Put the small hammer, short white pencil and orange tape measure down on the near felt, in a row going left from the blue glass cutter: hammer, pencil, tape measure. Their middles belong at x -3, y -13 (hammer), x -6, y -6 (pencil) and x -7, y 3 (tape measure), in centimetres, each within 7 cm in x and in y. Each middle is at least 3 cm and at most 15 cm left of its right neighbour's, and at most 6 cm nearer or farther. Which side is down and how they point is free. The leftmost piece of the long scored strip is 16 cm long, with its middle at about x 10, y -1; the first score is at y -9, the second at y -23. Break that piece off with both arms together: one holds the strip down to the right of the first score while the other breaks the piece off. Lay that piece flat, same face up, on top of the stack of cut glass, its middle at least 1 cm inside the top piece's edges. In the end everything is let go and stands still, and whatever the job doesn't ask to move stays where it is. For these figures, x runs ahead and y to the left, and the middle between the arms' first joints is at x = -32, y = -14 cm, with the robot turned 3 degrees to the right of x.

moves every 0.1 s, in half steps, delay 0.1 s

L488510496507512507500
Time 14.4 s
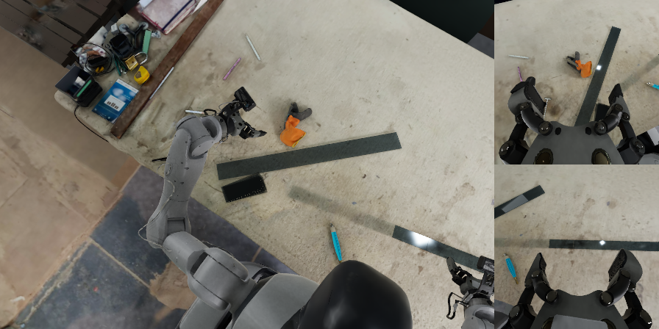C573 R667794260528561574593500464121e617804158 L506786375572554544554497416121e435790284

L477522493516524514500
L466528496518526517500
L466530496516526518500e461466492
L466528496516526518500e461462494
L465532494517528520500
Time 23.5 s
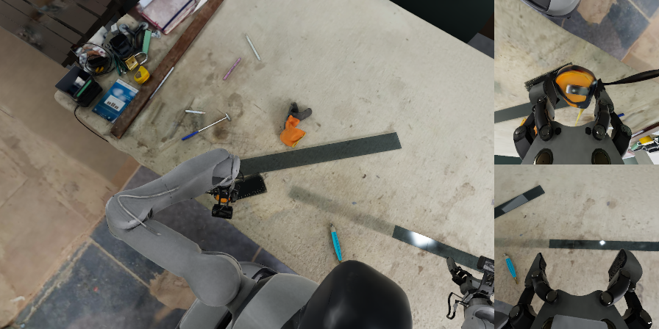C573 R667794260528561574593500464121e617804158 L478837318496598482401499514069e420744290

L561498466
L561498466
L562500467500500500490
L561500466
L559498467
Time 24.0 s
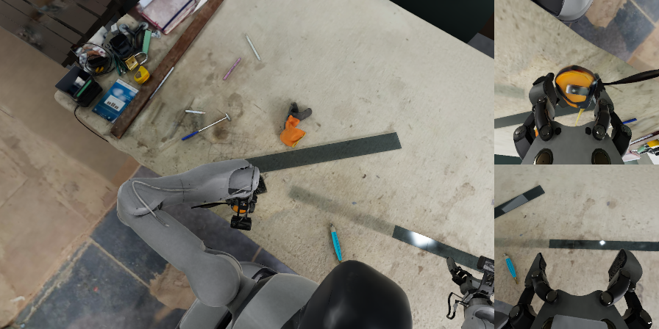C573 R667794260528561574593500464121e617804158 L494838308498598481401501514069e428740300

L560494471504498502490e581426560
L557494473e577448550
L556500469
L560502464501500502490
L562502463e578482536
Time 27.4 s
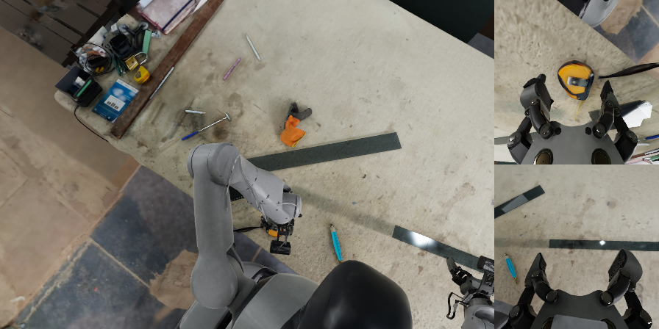C573 R667794260528561574593500464121e617804158 L522845292497598482401499511093e475722318

L472454534503508498496e470444476
L463470545503516498500e478448476
L452486555504518500493
L453496556504514500495
L453500556504512500493
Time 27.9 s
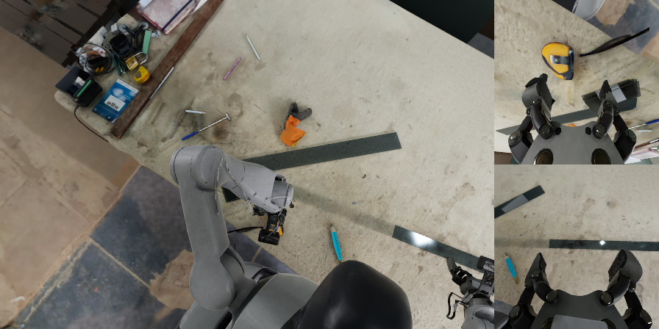C573 R667794260528561574593500464121e617804158 L512838303496599485403500523086e467712313

L455500555503514498495
L452500555502514499493
L451500553503514501495
L450500556504514500493
L452500555504514500495
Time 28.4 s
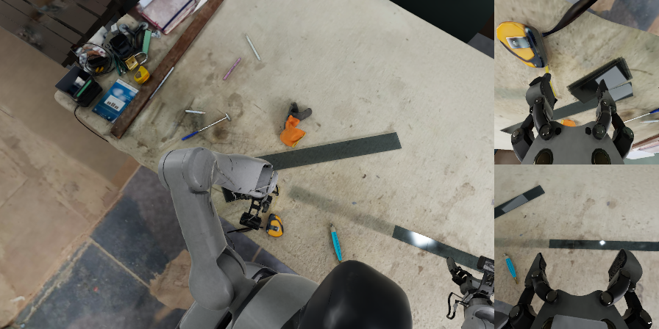C573 R667794260528561574593500464121e617804158 L501839316495599488407500537076e462709310

L452500555503512501494
L451500553502512499500
L450500556504514500493
L449500554504514500495
L452500552503514501493
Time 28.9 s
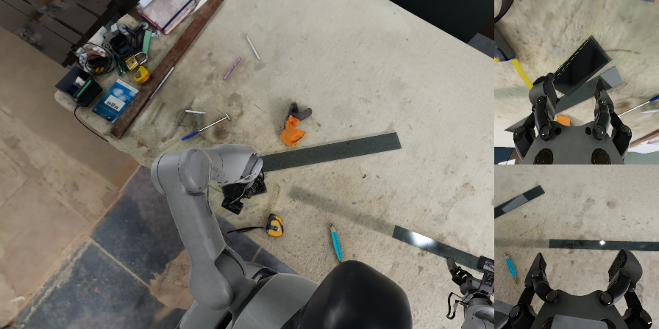C573 R667794260528561574593500464121e617804158 L489839330495600491413500550067e459708309

L451502553503512501495
L451502553503514498493
L448502552503514501500
L449500554503512501494
L451502553503514501500
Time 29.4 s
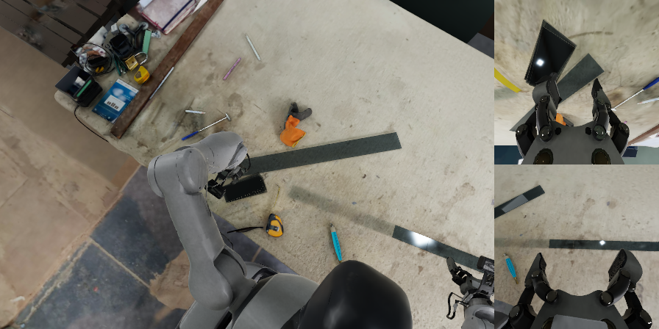C573 R667794260528561574593500464121e617804158 L478838344496600495421500561058e457709309

L447504551503514501493
L449504550503514501495
L447504551503514501493
L449504550502514499495
L447504551502512499493
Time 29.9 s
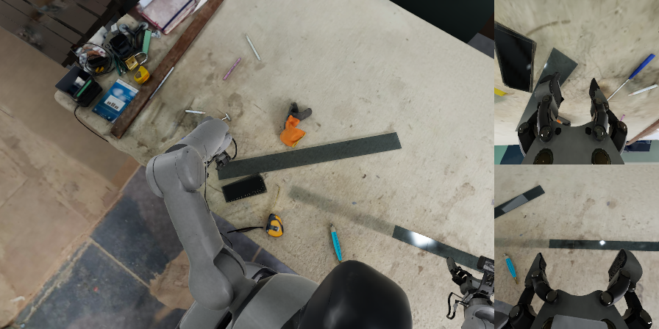C573 R667794260528561574593500464121e617804158 L466839357496600498430499571048e455713310

L447504551503512501495
L448504552503514501494
L452504552503514501500
L452504552504514500493
L451504550503514501495
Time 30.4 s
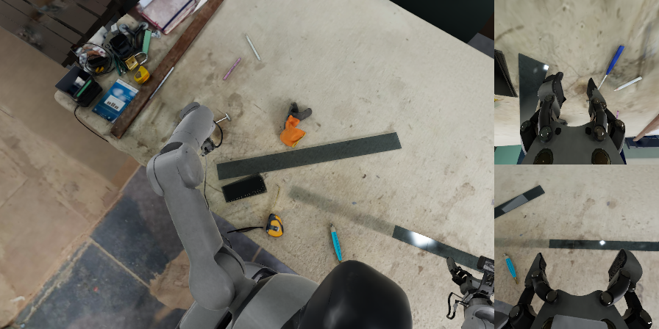C573 R667794260528561574593500464121e617804158 L455839371497600501440497580039e454720313

L454504546503512501493e515532516
L462504541503512501495e518530517
L463504531501510502500
L476504515
L483504514500504500500
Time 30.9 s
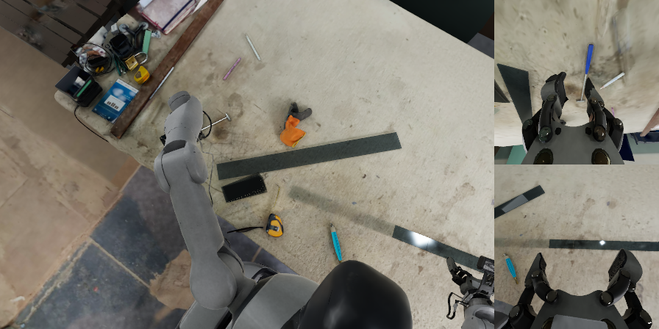C573 R667794260528561574593500464121e617804158 L446839380497600503447496585032e456726316

L485504514e515516509
L482504516501504502500e515516509
L482502509
L485502507501504502500
L487502509
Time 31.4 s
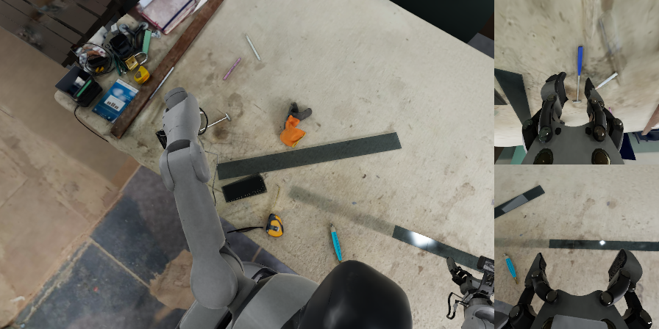C573 R667794260528561574593500464121e617804158 L443839383497600504451495587032e458730317

L487504509500504500500
L488504508e512518507
L492504503e513510506
L493502500
L496502498
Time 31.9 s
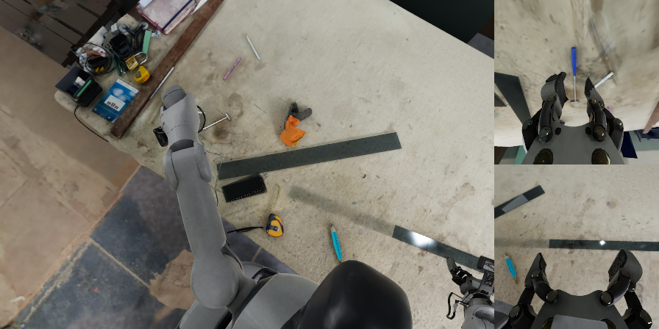C573 R667794260528561574593500464121e617804158 L441839385498600505452495588032e459732318

hold
L498502497
L498502497
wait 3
L504520500
L513540501500502500500
L514554503
L510558505
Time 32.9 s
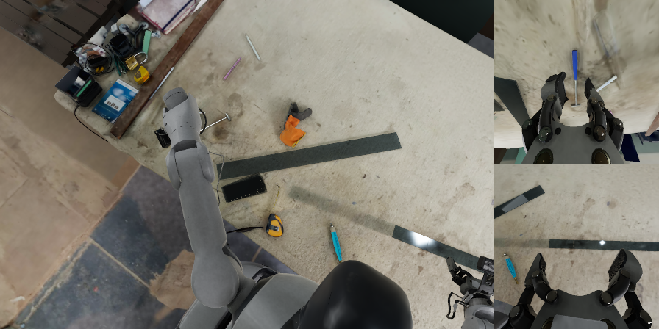C573 R667794260528561574593500464121e617804158 L443846385498600504453495588032e461737319

L504544502
L503530501
L502514503
L502508503
L502506503
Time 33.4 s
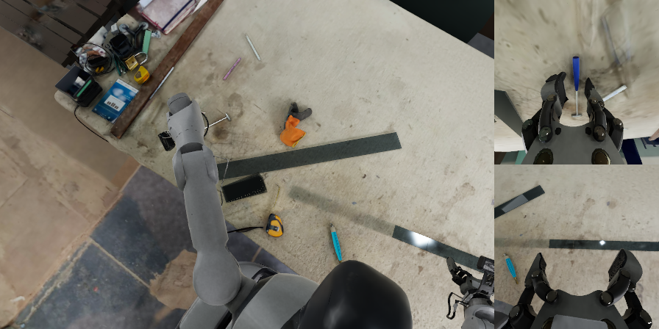C573 R667794260528561574593500464121e617804158 L443853385497600504453495588032e462744320

L504506502
L504502502499500498468
L505500504499500498468
L502500503500500500481
L504500502500500500495
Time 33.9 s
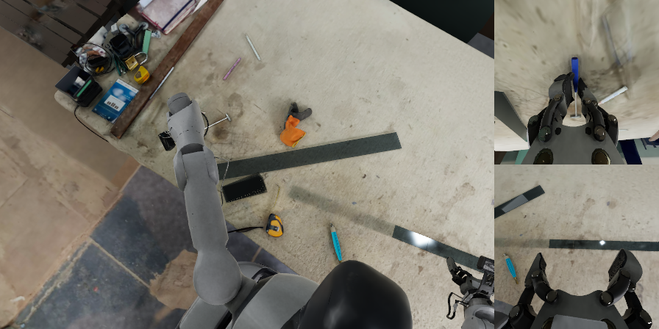C573 R667794260528561574593500464121e617804158 L443854385498600503453496588005e462745320

L503500501500500500495
L503500501502500499495
L501474502
L500448500
L504430500
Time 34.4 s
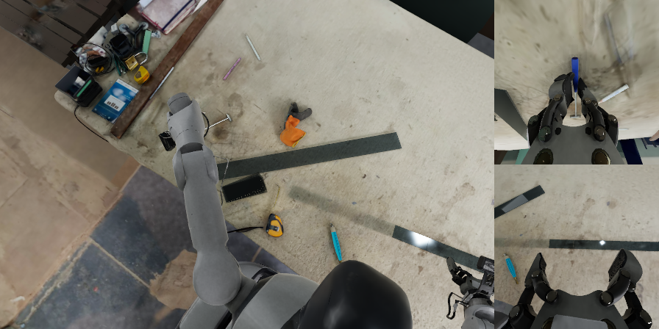C573 R667794260528561574593500464121e617804158 L443849385498600503453496588005e462741319

L513428491
L519450485
L517474486500496500496e511460495
L512490485e515474497
L508490490501496502496
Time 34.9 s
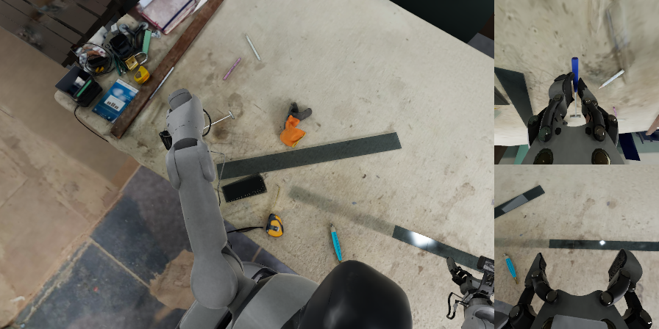C573 R667794260528561574593500464121e617804158 L447840381498600503452496587005e462728318

L506492491
L509492492
L509492492500496500496
L507492493
L503492498
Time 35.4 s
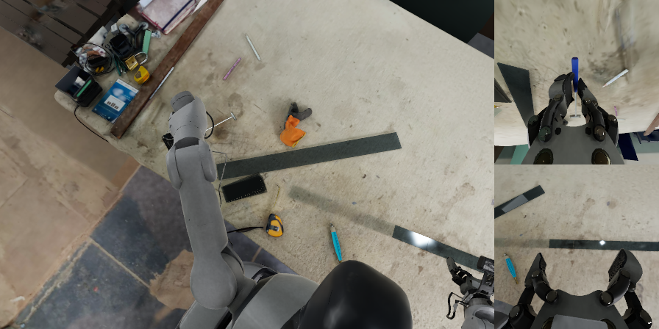C573 R667794260528561574593500464121e617804158 L450839379498600503449496586005e462724317

L500494500
L498496501
hold
L497498502
L497498502
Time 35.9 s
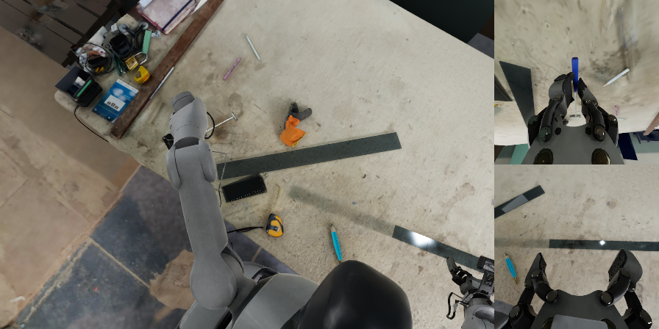C573 R667794260528561574593500464121e617804158 L450838379498600503449496586005e463722316

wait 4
L517500482500496500496
L534500464500492500496
L550500451499490498496
L550500449500490500496
L551500446499490498496
